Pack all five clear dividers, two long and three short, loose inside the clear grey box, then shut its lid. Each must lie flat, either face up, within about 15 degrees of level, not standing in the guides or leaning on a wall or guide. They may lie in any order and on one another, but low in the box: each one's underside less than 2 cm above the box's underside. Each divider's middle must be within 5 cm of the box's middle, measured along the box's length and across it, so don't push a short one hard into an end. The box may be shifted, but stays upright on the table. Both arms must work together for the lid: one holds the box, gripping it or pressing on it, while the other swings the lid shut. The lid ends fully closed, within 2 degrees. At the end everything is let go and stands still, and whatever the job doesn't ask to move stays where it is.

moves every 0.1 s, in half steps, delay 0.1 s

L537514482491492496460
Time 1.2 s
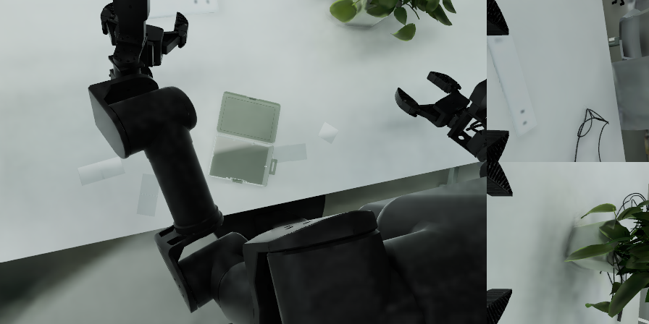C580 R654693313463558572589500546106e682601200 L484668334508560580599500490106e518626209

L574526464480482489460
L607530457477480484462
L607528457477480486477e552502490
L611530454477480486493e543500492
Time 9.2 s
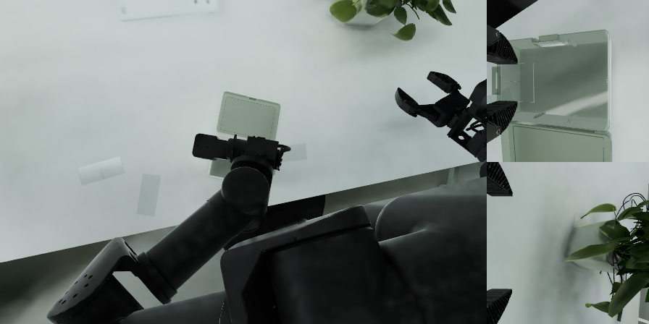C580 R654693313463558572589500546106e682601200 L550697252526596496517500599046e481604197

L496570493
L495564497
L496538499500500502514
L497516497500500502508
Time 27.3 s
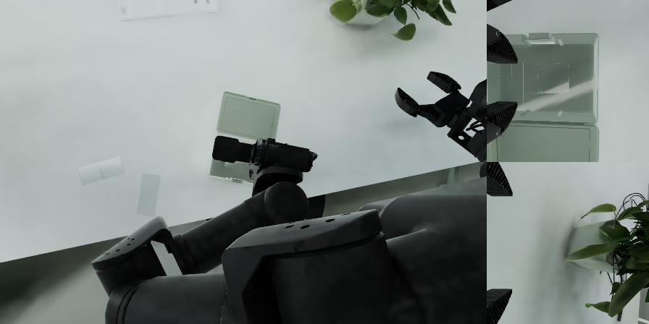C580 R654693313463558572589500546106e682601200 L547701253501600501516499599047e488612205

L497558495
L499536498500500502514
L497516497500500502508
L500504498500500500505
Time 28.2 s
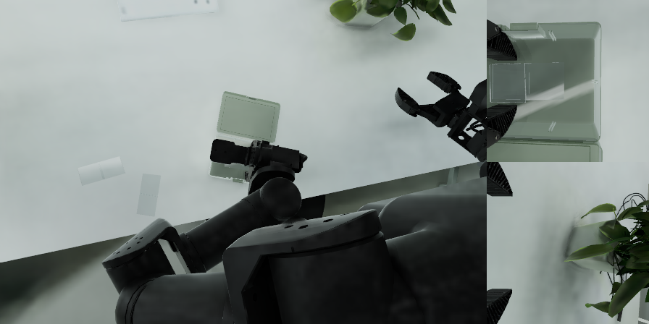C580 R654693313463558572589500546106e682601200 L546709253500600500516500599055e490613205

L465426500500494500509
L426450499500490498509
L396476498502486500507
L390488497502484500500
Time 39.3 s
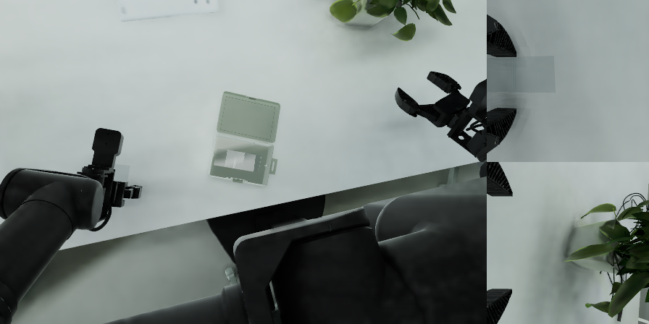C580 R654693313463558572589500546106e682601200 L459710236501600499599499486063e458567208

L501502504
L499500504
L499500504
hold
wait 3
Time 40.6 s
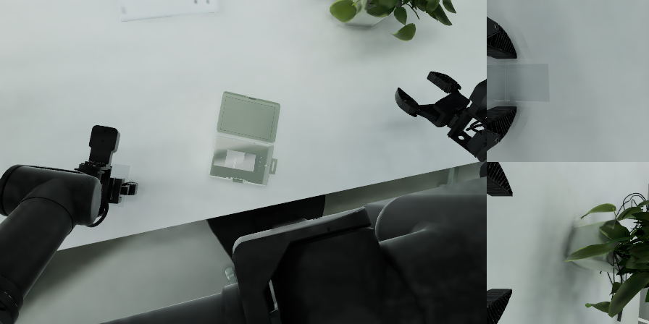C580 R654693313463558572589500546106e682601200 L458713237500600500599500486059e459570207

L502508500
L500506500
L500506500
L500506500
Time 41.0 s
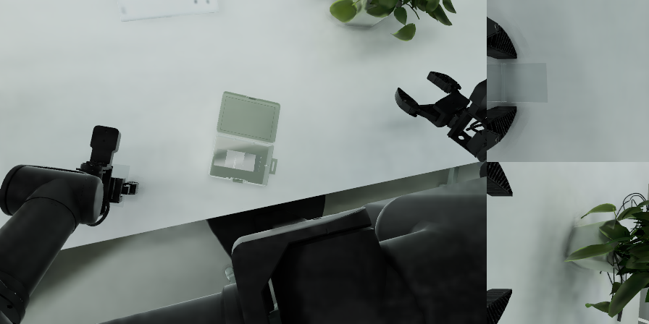C580 R654693313463558572589500546106e682601200 L458714237500600500599500486059e459572207

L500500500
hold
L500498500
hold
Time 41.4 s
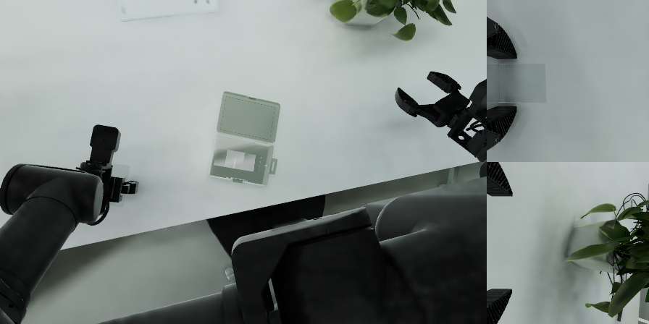C580 R654693313463558572589500546106e682601200 L458714237500600500599500486059e459572207

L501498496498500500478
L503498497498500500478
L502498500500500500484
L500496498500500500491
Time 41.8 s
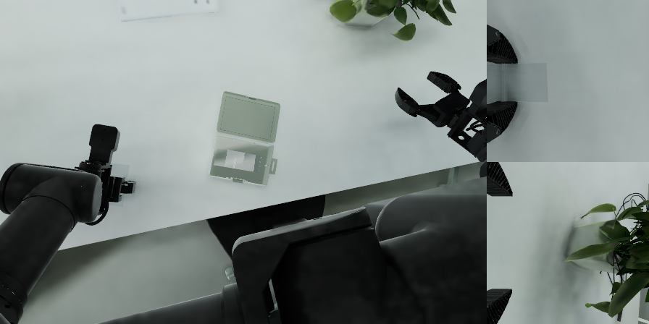C580 R654693313463558572589500546106e682601200 L458713237501600499599499486046e459571207

L501496496500500500491
L499498496500502500491
L503500497
L503500497
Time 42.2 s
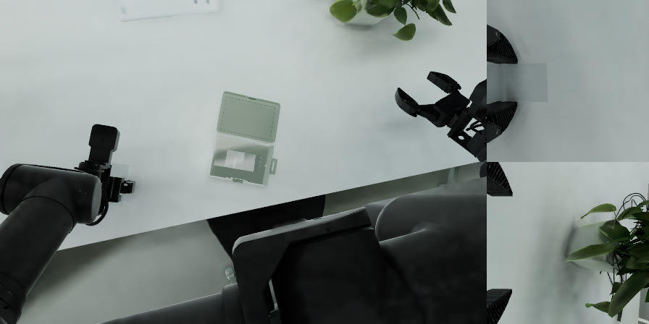C580 R654693313463558572589500546106e682601200 L458713238500600500599500486046e459570207

L501500494
L501500494
L501500496
hold
hold
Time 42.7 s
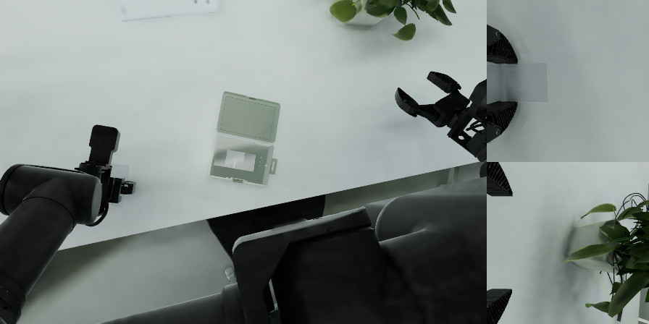C580 R654693313463558572589500546106e682601200 L458713237501600500599499486046e459569208

hold
L524474504500488500490
L547448509500476500490
L575448520500466500490
L598460521500456500490
L610468522500452498490
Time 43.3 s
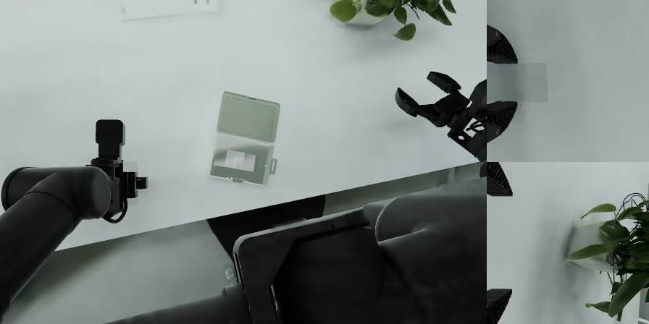C580 R654693313463558572589500546106e682601200 L469704239500600499600500508046e457563209

L606470521500452498490
L610474522500450500490
L614478521500446498490
L619484520501444496490
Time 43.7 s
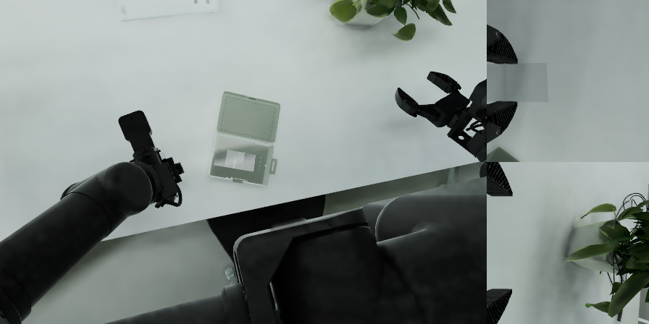C580 R654693313463558572589500546106e682601200 L491698244499600499589501545046e458566208

L613490518500442498490
L619494518500440498490
L619496518500440498490
L621500518501440496490
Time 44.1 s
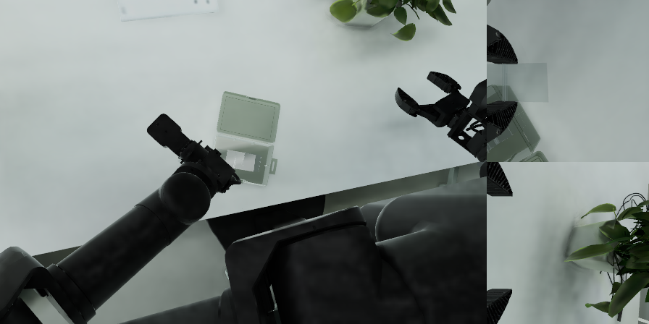C580 R654693313463558572589500546106e682601200 L514696249498600500562501579046e466582201

L619502520499438496490
L609502518499444496490
L596502519500448498490
L553502509500472498490e572548482
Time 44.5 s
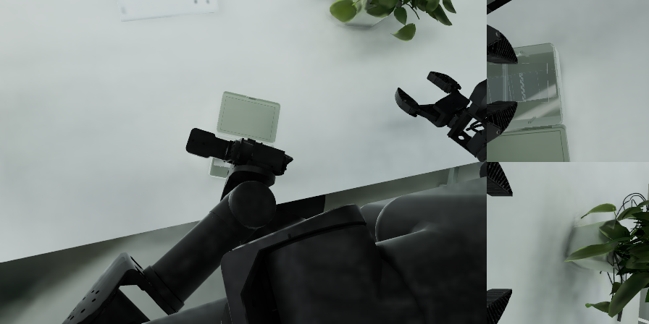C580 R654693313463558572589500546106e682601200 L536696253499600500523500597046e485604192

L520502501499494498490
L494502501
hold
hold
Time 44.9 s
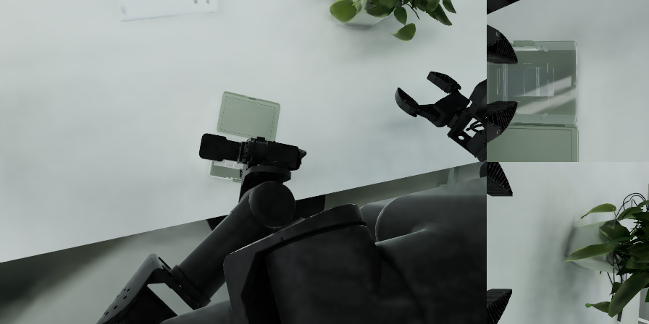C580 R654693313463558572589500546106e682601200 L541696253500600499516501599046e493610190

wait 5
L500528500
L502554500
L500558498
L502550499
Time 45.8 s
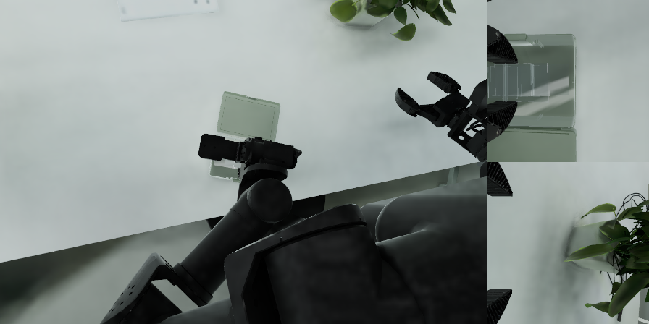C580 R654693313463558572589500546106e682601200 L540703254500600500516500599046e494611191

L500530498500500500514
L500514498500500500508
L502504499500500498506
L504502499
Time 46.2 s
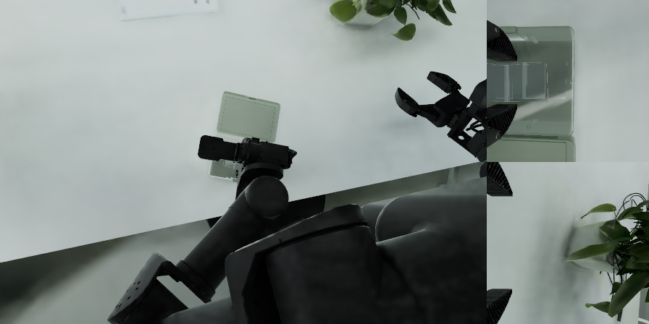C580 R654693313463558572589500546106e682601200 L540709254500600500515500599054e496612192

hold
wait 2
R469500491512480491500 L499458498502502500500
R439502479527462482500 L497416497503504503500
R421508469530454478475 L485428492516528510474
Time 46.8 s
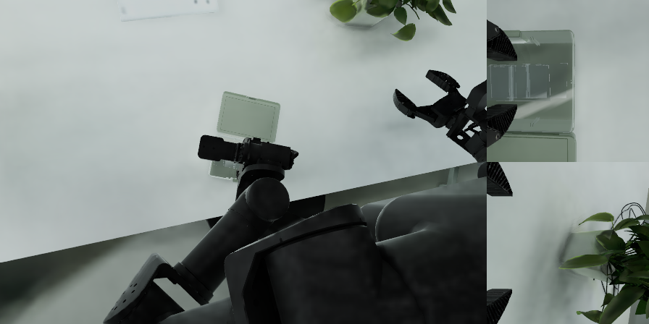C580 R650692313459555573583491554106e683601201 L540703254499600500516500599054e493610191

R418510466530450476475 L477458482527552517474
R417506470532450477479 L471482466526558521480
R418506472535450475490 L472494469526558521493
R418504472535450475500 L470500468526558522500
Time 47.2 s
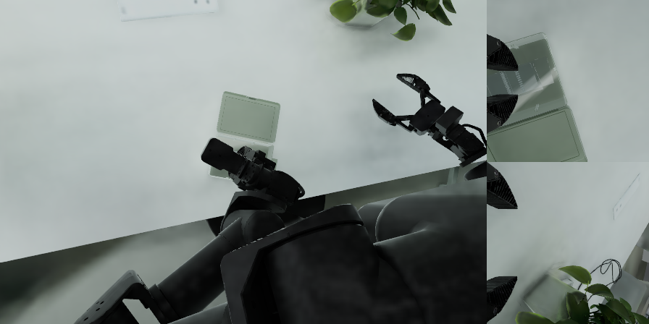C580 R634693307444548568559465573083e684603205 L535695253491598520545486588030e483601188

R418504472532450477500 L469502466526556522500
R418502474532448477500 L469502464526556521500e468446488
R418500474534448477500 L467504465526558522500e473450492
R417500476536450478500 L463504465527556525500
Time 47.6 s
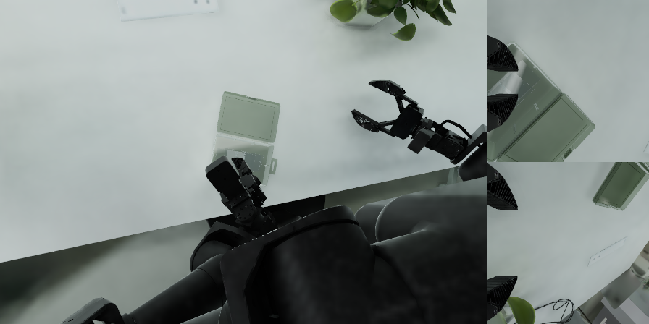C580 R615694299427544553515436575081e686606213 L528694249491587549583480552028e474589187

R413498475534450477500 L462504468527556523500
R413496475534450477500 L465506467526556522500
R415496476536448478500 L461506472527556523500
R413496475536448478500 L467514482524550520500
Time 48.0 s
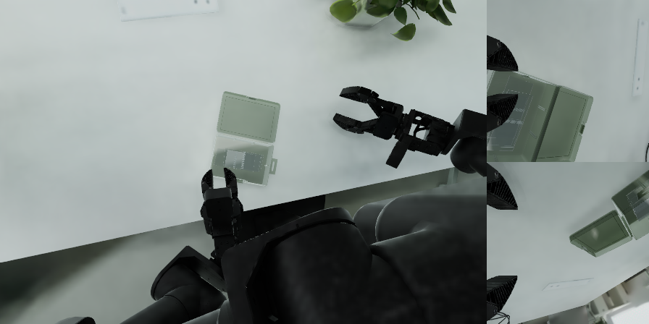C580 R600695294420547537481421558081e687609220 L522693246500574567598487514028e470583187

R410496479536450478500 L470520495520542519500
R399502482532454479500 L485512505512522511500
R390510486529458482500 L493504504503504503500
R390512497519472490500
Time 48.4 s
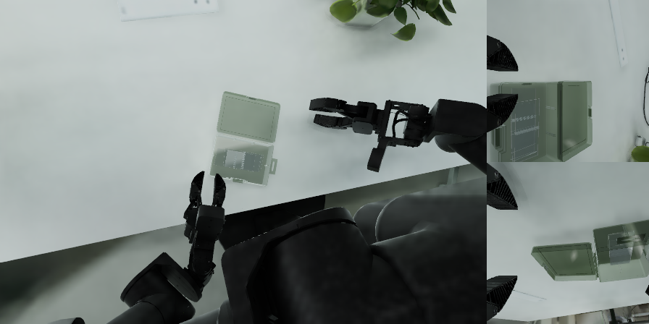C580 R579697287419556518447417520081e683614229 L517696244513565575599499484028e470583188

R400520505509484496500
R443514505504492499500
R483504502
R502504499
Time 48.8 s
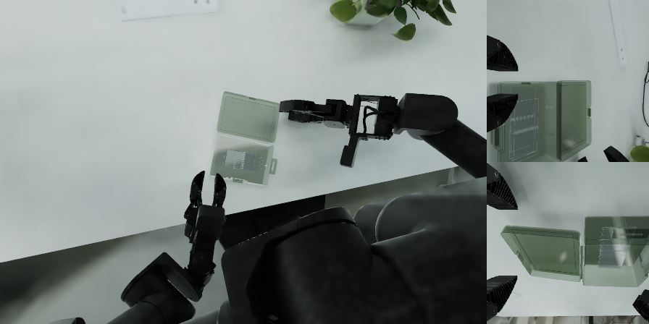C580 R564700288419557513443418508081e673621235 L517696244513565575599499484028e470583188

hold
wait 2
R484508500 L504514519
R465512502 L507526541
R456508504 L503530548
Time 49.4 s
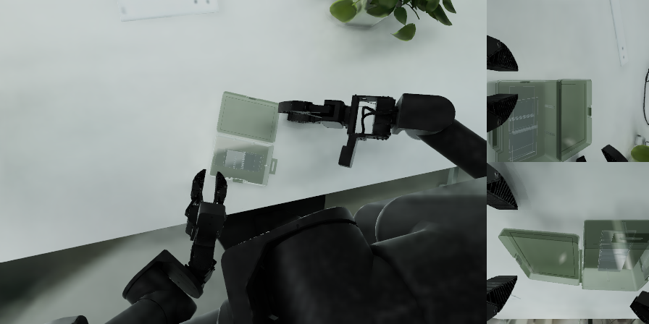C580 R562701287420558513442419508081e671621236 L518698246514565575599498483028e471585188

R462506505 L502530544
R468504505 L500518525501498502471
R470502507 L498504510501498502471
R476500507 L496502499500500500481
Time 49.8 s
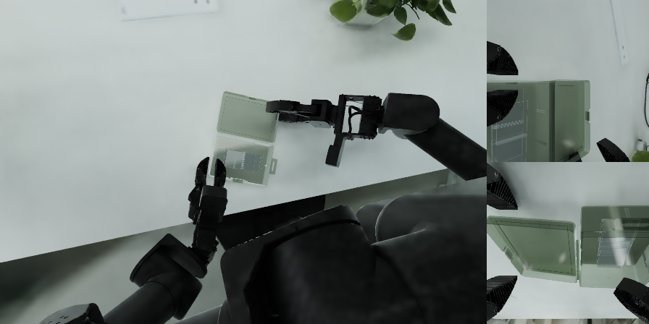C580 R555703288419558513443418508081e666623237 L519702253513564576599499484010e473589188

R482496506
R491496504
R495498503
R497498503
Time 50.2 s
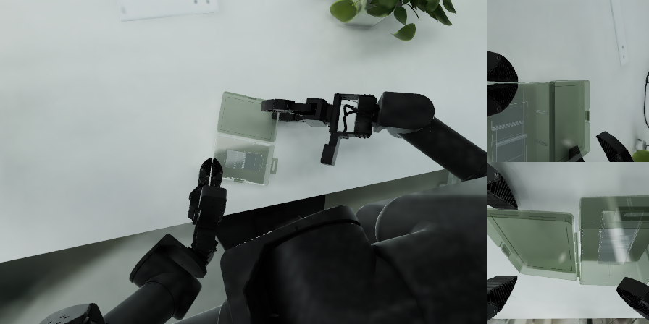C580 R552703288419558513443418508081e664624238 L519702253513564576599499484002e474589188

R497498503
R497498503
R497498503
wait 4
R499486504
R500472508
R501450506
R501438502
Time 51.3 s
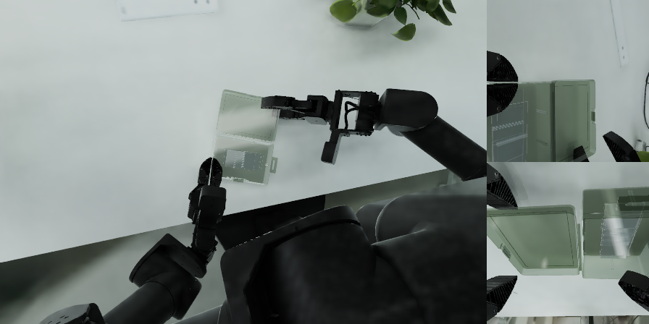C580 R552699290419558513443418508081e665624238 L518702253513564576599499484002e474589188

R498424491
R496418481
R493422461
R491428451
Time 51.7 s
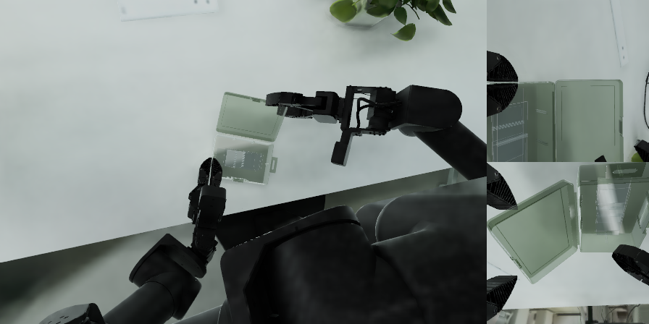C580 R551684288420558513443419508081e668622233 L518702253513564576599499484002e474589188

R489442436
R486452427
R485468416
R484480412
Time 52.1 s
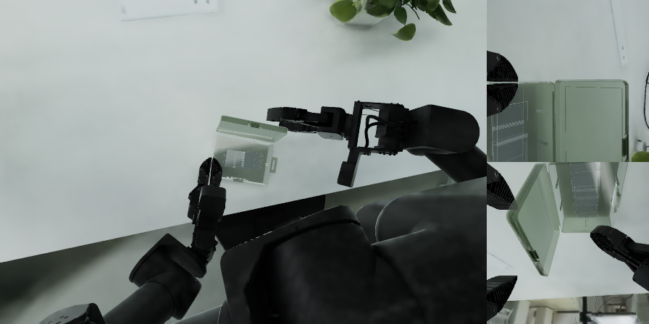C580 R548673276419558514443418508081e671619224 L518702253513564576599499484002e474589188

R480498409
R474508410
R478516427
R483522442
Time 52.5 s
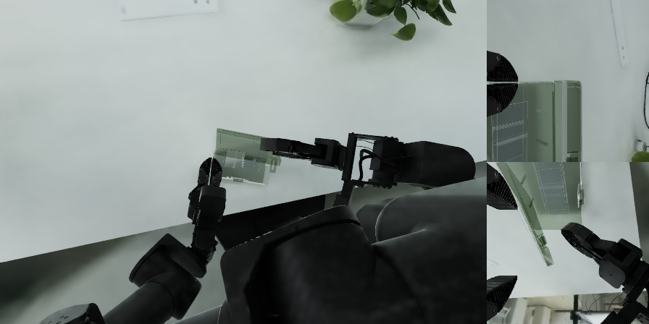C580 R544672260419557514443418507081e670616214 L518702253513564576599499484002e474589188

R492520465 L500500498500500500518
R494514474 L500500498500500500518
R497512485 L496468464500500500515
R497510487e505500505 L494438431500500500506
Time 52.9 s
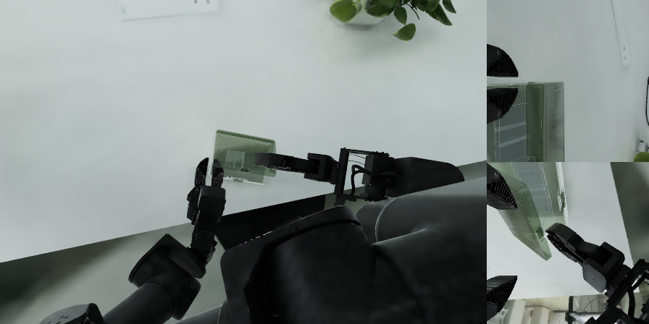C580 R542675253419557513443418508081e669616211 L517701252512564576599500484016e474589188

R499510487e506500508 L517488418
R499510487 L540546425
R501512488 L541560473
R500512490 L533554516
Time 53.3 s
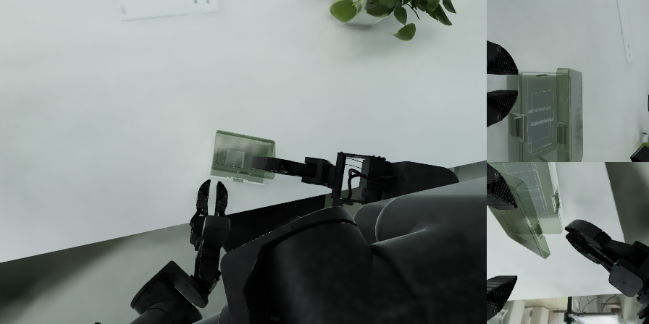C580 R541677251419557513443418508081e669616211 L521703237513565575599500484019e476589184

R498520483 L517524533
R496530474 L506504518
R497538470 L502498509
R496542472 L502496509
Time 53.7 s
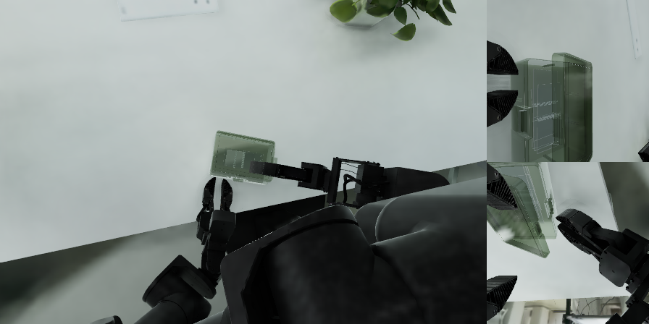C580 R540681249419557513443418508081e668616211 L523708240512565575599500484019e480594183

R499538479 L504496509
R500534484e499506512 L504496511
R500526492e501506515 L504496509
R502522492 L503498507
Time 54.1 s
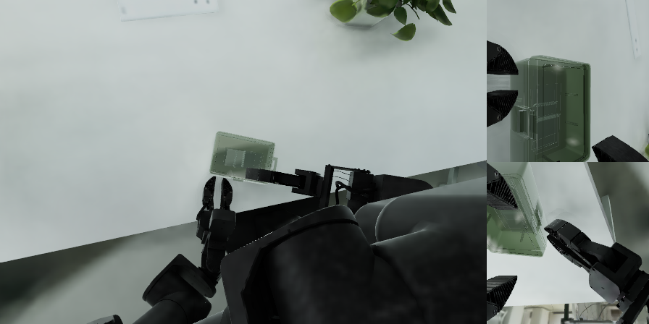C580 R539688245419557513443418508081e666617211 L524708241512565575599500484019e480594183

R503516495 L503500505
R503512497 L501500504
R505510497
R507510497
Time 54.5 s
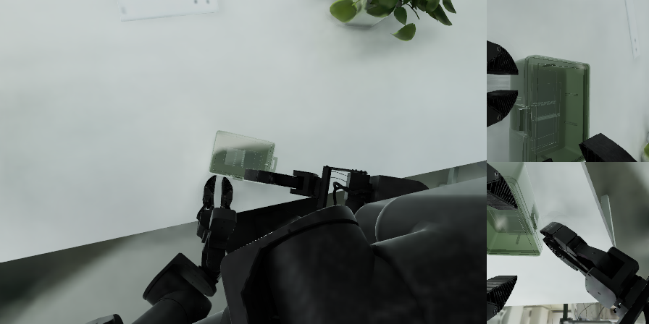C580 R539690245419556513444417508081e666617212 L524708241513565575599499484019e480594183

R507510497
R507510497
R507510496
R507510496
R507510496
R507510496
R520474494499500498507 L496482472500500500530
R535438492499500498507 L492466447500500500530
R554430488500500500524 L491454432498500500540
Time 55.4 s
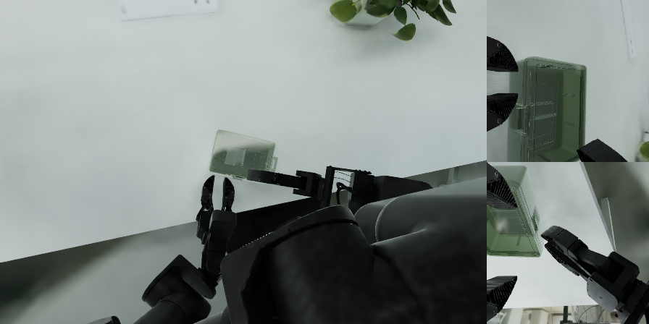C580 R542687244420558513443419508084e669615211 L523705239512563576599500484034e479593183

R572442484501500502520 L496446439498500500540
R550472489500500500515 L499468463498500500540
R515490495498500500506 L501492480496500499539
R500494500 L500500492498500500526
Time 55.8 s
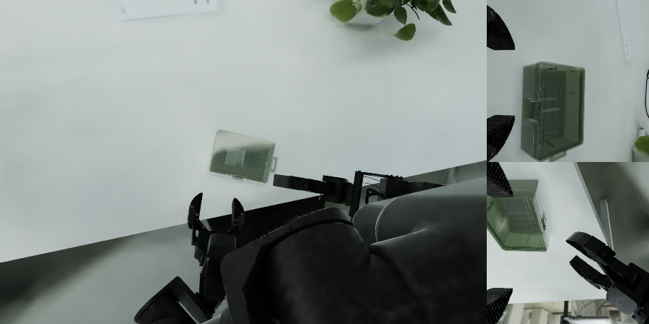C580 R552678242420558513443419508105e680609209 L522697231512564576599499485085e476587182

L500502492498500500514
L500502492
L500502492
L499502494
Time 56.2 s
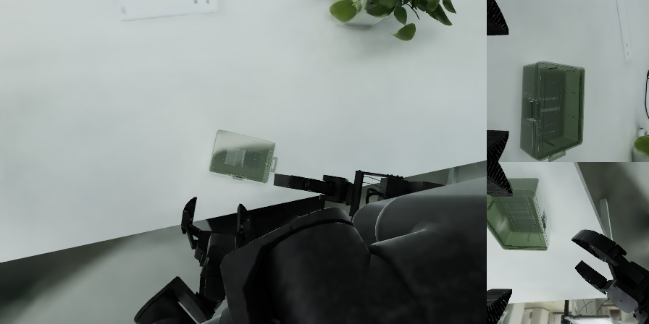C580 R552678242419558513443418509106e680609209 L522697231513564576599499485106e475586182

L499502496
hold
hold
hold
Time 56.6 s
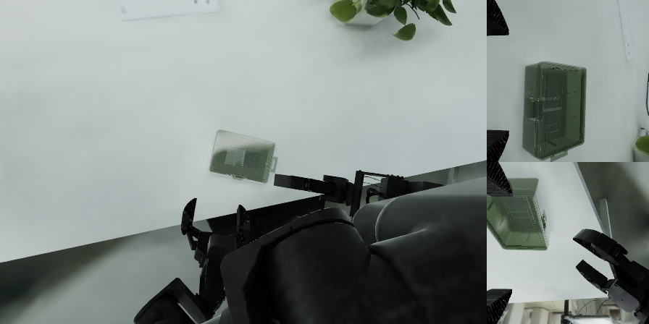C580 R552677242419558513443418509106e680609209 L522697230513564576599499485105e476586182

hold
hold
hold
hold
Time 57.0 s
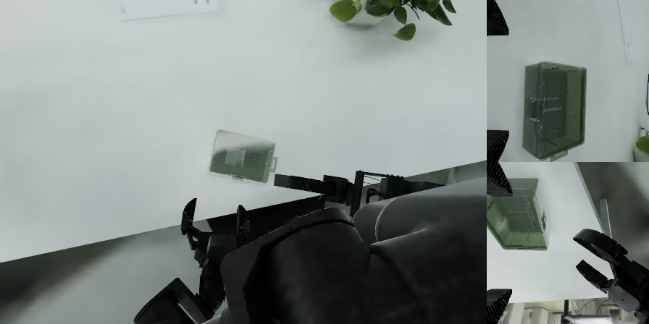C580 R552677242419558513443418509106e680609209 L522697230513564576599499485105e476586182

hold
hold
hold
hold
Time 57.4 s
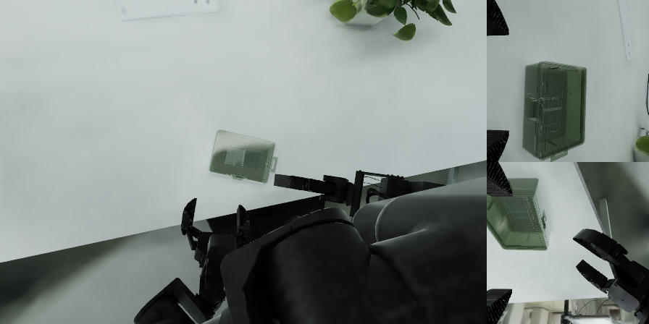C580 R552677242419558513443418509106e680609209 L522697230513564576599499485105e476586182

hold
hold
hold
hold
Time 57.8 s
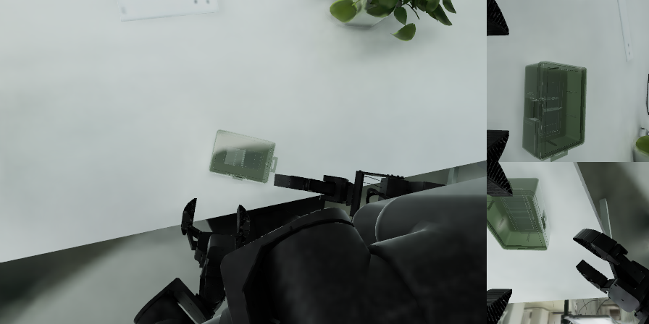C580 R552677242419558513443418509106e680609209 L522697230513564576599499485105e476586182

done
